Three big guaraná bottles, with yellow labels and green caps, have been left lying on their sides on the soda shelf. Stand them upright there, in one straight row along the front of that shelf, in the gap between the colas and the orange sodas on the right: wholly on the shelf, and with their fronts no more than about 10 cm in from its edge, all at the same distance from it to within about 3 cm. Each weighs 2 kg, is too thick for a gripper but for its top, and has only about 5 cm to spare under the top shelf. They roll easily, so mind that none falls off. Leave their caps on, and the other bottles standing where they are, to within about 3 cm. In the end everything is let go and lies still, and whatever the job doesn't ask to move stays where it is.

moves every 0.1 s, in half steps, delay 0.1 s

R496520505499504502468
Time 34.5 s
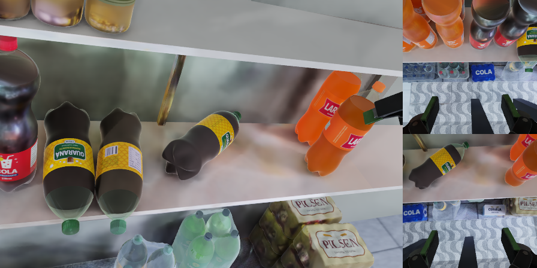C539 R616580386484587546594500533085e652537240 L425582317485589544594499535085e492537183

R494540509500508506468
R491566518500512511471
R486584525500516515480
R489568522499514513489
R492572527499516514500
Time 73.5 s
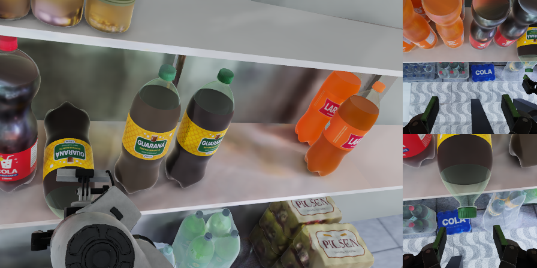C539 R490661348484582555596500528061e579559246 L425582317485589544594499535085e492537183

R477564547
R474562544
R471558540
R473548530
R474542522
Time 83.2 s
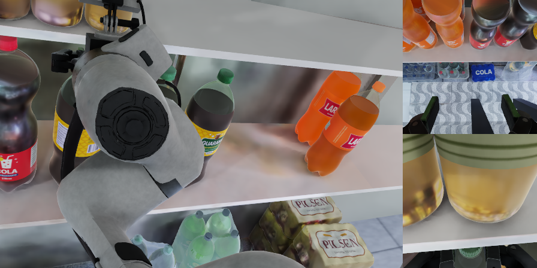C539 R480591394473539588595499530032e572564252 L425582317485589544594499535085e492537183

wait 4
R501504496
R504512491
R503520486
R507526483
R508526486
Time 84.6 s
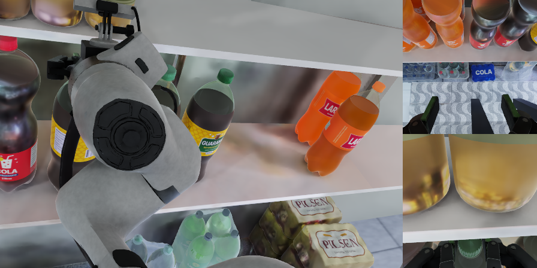C539 R479594392471539588595499532032e571564252 L425582317485589544594499535085e492537183

R516528491497506501490
R516530491497506501490
R516530491497506501490
R516530493497506501490
R516530491497506501536
R516528493496504500536
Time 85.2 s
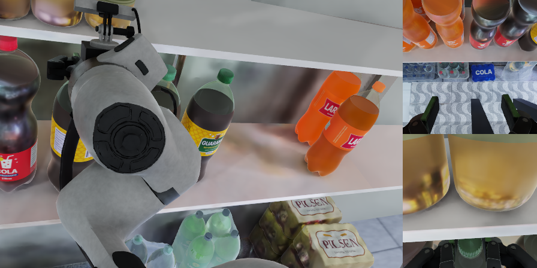C539 R479594392471537588595499531032e571565251 L425582317485589544594499535085e492537183

R516528493496504499536
R515534495493504495528
R516534498492504493520
R509528499491502494512
R507522481490502494500
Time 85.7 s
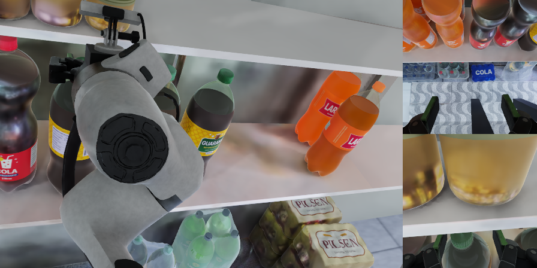C539 R481593392472536589595501530066e572567249 L425582317485589544594499535085e492537183

R510518463486502492500
R518514438480502492500
R524512417476500490500
R532512398472500489500
R535514389468498487500
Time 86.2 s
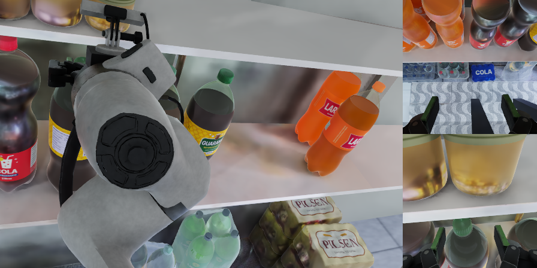C539 R483591384473539588596501529068e577566245 L425582317485589544594499535085e492537183

R536518394467498487500
R535522402469498486500
R531526422472498485500
R526528439476498484500
R518530464480498486500
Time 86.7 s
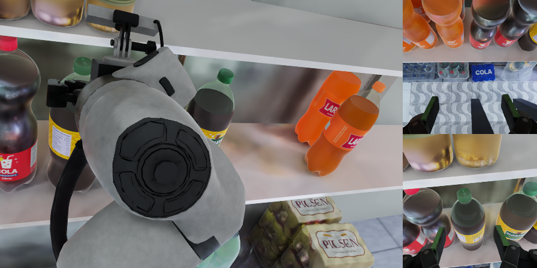C539 R488588366474550583596503528068e590562235 L425582317485589544594499535085e492537183

R511532483484498487500
R506532496486498486500
R504534500488496487500
R503532499490496487500
R498528499489496489500
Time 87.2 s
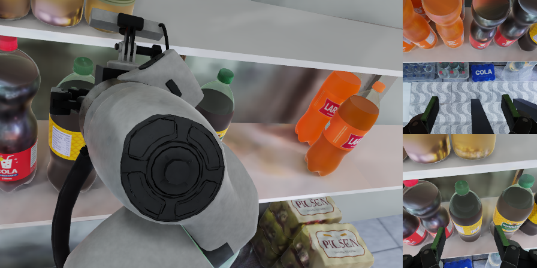C539 R490588363475553581596502528068e594560234 L425582317485589544594499535085e492537183

R496524499492496493500
R493516497493496495500
R492508499
R494502500
R493496502
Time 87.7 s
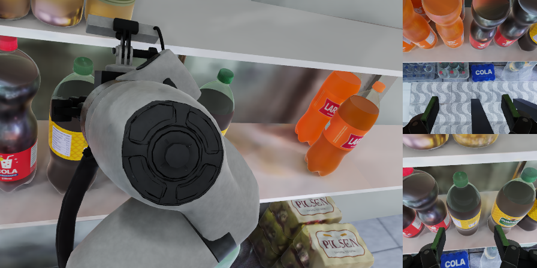C539 R491592362476558578595499530068e594555236 L425582317485589544594499535085e492537183

R495496502
R497496503
R499496504
R500496504
R500496504
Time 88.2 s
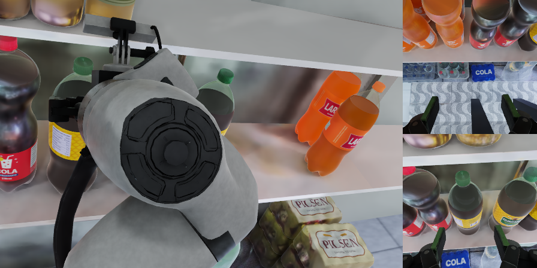C539 R490592362476559577595500530068e594555236 L425582317485589544594499535085e492537183

R501496503
hold
hold
hold
hold
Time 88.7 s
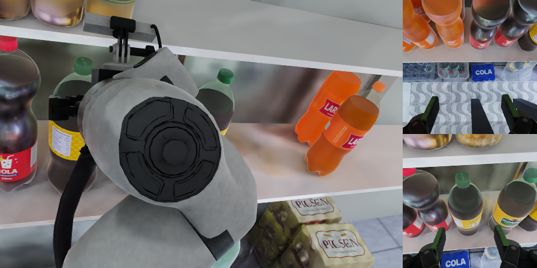C539 R490592362476558578595499530068e594555236 L425582317485589544594499535085e492537183

hold
hold
hold
hold
hold
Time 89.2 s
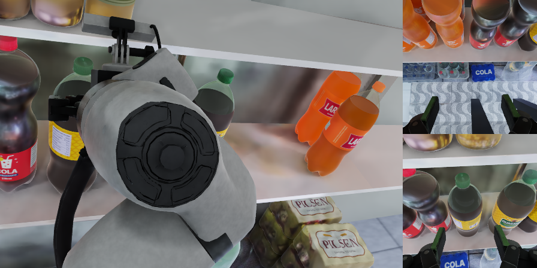C539 R490592362476557578595499530068e594556236 L425582317485589544594499535085e492537183

hold
hold
hold
hold
hold
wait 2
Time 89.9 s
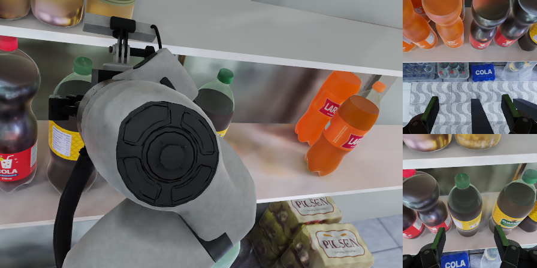C539 R490592363476557578595499530068e594556236 L425582317485589544594499535085e492537183

hold
hold
hold
hold
hold
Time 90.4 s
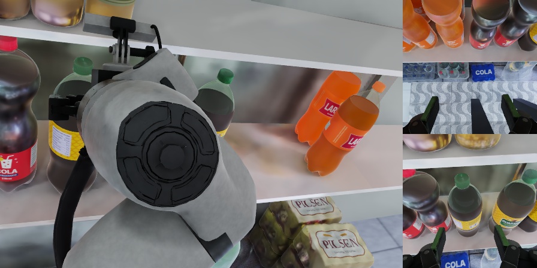C539 R490592363476557578595499530068e594556236 L425582317485589544594499535085e492537183

done
